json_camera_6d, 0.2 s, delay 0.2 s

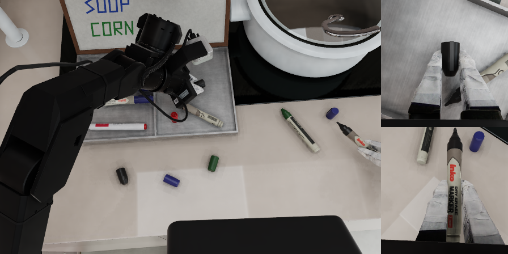R 347 40 645, -56 -38 74, 75 -62 25, 16. L 13 -92 714, 58 2 82, 43 84 -32, 18. Camera 684, 0 -35 -94
{"right": {"position": [0.347, 0.040, 0.645], "rotation": [-0.365, -0.690, -0.625, 0.747, -0.618, 0.246], "gripper": 0.016}, "left": {"position": [0.013, -0.092, 0.714], "rotation": [0.693, -0.539, -0.478, 0.433, 0.842, -0.321], "gripper": 0.018}}

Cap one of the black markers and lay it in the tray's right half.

{"right": {"position": [0.291, 0.017, 0.645], "rotation": [-0.452, -0.590, -0.670, 0.578, -0.765, 0.284], "gripper": 0.000}, "left": {"position": [0.005, -0.075, 0.679], "rotation": [0.703, -0.510, -0.495, 0.402, 0.860, -0.314], "gripper": 0.000}}
